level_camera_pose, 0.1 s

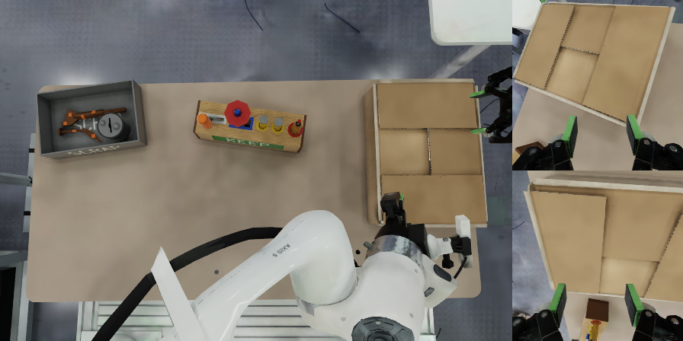R 453 687 199, -21 97 10, 1 10 -99, 70. L 290 691 -7, 43 78 45, 35 31 -88, 61. Camera 904, -1 99 11, 100 1 0
R613672300479597510501510401070 L572673248543578545535531412061

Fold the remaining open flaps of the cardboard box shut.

R614673300479597510500510400070 L573675248543579544534531411070
